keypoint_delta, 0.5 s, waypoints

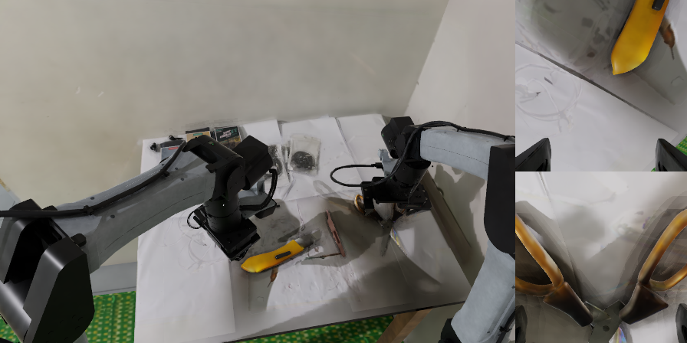R 303 710 440, 0 100 0, 100 0 -2, 95. L -55 622 313, 2 100 0, 65 -1 -76, 67. Camera 742, 0 79 62, 100 0 0

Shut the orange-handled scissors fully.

R501514500495501497504501495 L425460491539496552503492531
